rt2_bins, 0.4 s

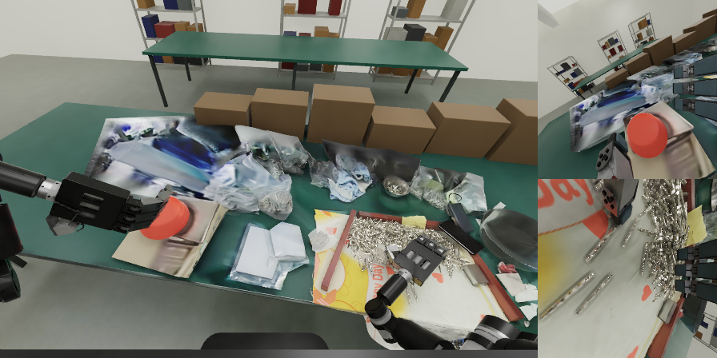R 473 -545 27, 7 -16 -98, 2 99 -16, 114, tips -114 -42 143, -163 -175 128, -136 -195 128, -110 -214 123. L 478 410 385, 90 30 -33, 31 -95 -2, 114, tips -112 41 144, -161 174 130, -136 197 129, -109 215 122. Base. Camera 42 0 884, 72 -1 -70, 0 -100 1

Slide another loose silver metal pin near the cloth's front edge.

0 125 128 128 128 128 128 0 129 128 128 128 128 128 128 128 128 128 128 128 128 128 128 128 128 128 0 128 128 128 128 128 128 128 128 128 128 128 128 128 128 128
